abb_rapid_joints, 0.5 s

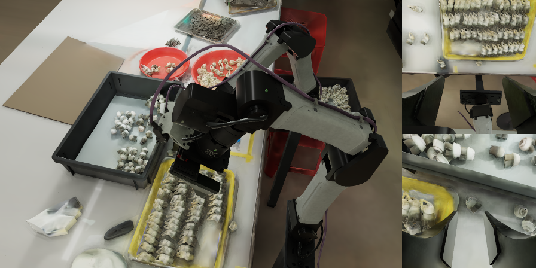R joints 41 115 72 2 22 17, 420 42 72, 78 17 -60, 22 -97 1, 38. L joints 11 85 110 -88 5 9, 271 295 321, 47 1 -88, 1 -100 -1, 87. Camera 191 660 908, 14 -62 -77, -98 -21 -1
T_ROB_R: MoveAbsJ [41.0,114.5,72.3,1.8,22.4,17.4], vmax, fine, tool0;
T_ROB_R: g_MoveTo 38.0;
T_ROB_L: MoveAbsJ [11.0,84.9,110.0,-87.5,4.5,9.4], vmax, fine, tool0;
T_ROB_L: g_MoveTo 87.0;

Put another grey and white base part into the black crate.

T_ROB_R: MoveAbsJ [41.0,114.5,71.4,3.3,23.1,17.6], vmax, fine, tool0;
T_ROB_R: g_MoveTo 36.6;
